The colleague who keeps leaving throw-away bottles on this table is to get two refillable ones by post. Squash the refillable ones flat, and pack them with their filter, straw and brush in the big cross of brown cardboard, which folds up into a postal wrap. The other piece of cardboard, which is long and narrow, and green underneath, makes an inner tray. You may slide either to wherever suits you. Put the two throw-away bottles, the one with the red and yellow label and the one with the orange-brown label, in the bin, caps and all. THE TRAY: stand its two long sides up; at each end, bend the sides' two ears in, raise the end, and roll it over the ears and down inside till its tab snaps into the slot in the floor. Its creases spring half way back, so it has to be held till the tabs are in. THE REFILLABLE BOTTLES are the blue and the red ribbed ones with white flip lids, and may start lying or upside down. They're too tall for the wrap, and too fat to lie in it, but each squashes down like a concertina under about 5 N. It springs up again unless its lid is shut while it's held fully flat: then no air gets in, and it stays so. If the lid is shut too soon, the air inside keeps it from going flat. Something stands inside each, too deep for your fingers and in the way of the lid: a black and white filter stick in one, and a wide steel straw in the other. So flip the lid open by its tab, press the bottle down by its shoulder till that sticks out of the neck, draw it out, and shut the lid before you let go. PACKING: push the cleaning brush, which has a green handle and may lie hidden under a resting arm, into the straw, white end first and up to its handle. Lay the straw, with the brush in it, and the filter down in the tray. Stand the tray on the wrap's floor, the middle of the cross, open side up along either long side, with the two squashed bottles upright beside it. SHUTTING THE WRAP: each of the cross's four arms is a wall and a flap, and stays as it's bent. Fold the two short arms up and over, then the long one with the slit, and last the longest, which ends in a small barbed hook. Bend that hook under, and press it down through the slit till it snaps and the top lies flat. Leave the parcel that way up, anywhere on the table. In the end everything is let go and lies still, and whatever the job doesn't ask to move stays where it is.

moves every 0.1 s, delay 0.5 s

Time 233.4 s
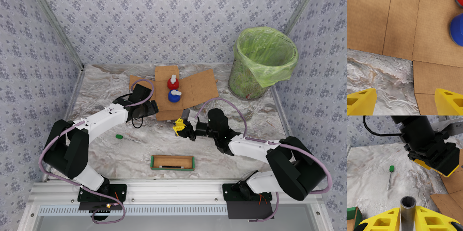C560 R497676343407524528529499596013 L464694369512587548592471528057

L461503466486474500500
L462504466485474499500
L463504466484475498500
L466503466485475498500
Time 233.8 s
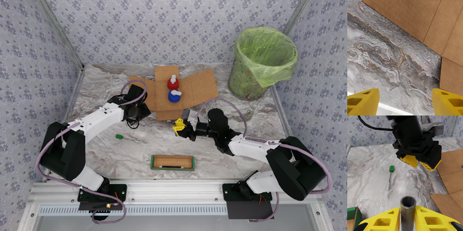C560 R497676343407524528529499596013 L455696363504593537581475553051

L469502465485476497500
L479500471488482498500
L481500472488484498500
L483500473489485499500
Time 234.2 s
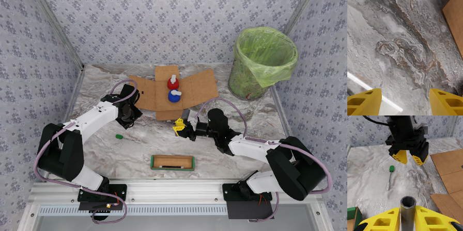C560 R497676343407524528528499596013 L445698358498597526565482574047

L482500474489485499500
L486499477491488500500
L488499477491489500500
L489499478491490500500
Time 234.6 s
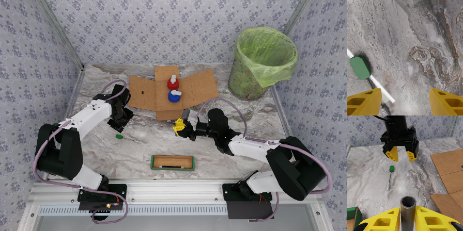C560 R497676343407524528528499596013 L439699353498599514549488586047

L488499478491490500500
L488499478491490500500
L489499478491490500500
L490500479491491500500
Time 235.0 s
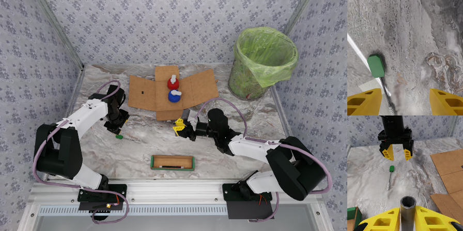C560 R497676343407524528528499596013 L435699351499600509539492592047

L492499481492493501500
L494499482493495501500
L495499483493496502500
L495499484494497502500
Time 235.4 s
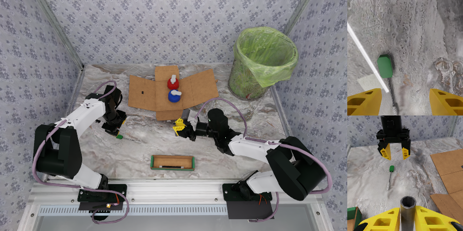C560 R497676343407524528528499596013 L433699349501600505532495595047

L495499485494497502500
L495499485494497502500
L496499486495497502500
L497499490496498502500
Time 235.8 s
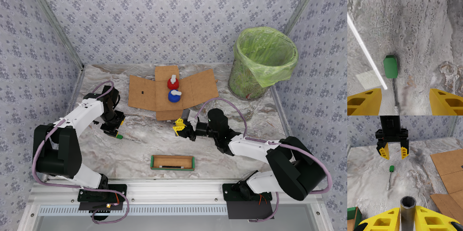C560 R497676343407524528528499596013 L432699348502600503528497596047

L498499494
L498499497
L499499499
hold
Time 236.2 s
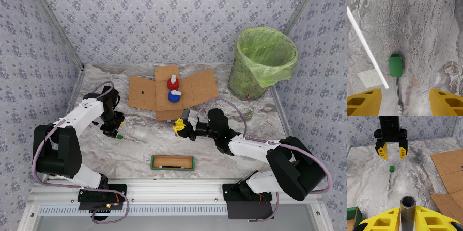C560 R497676343407524528528499596013 L432699346501600499527501596047

hold
hold
hold
hold
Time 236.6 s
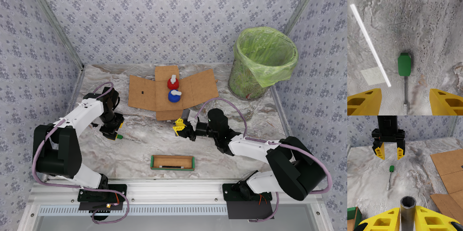C560 R497676343407524528528499596013 L431699344501600496525503597047

hold
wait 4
L499510501
L498519500502500499500
L498523500
